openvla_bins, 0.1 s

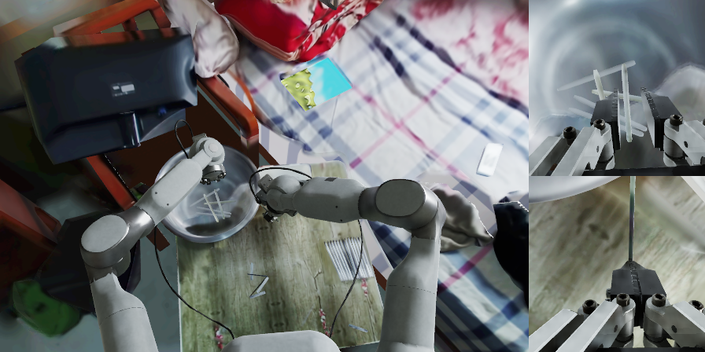R 33 139 1311, -3 32 95, 70 -67 25, 2. L -176 22 1335, -6 29 96, 94 -29 15, 18. Camera 1336, 0 -44 -90

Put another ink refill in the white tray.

132 119 133 130 124 116 0 128 128 128 128 128 128 49
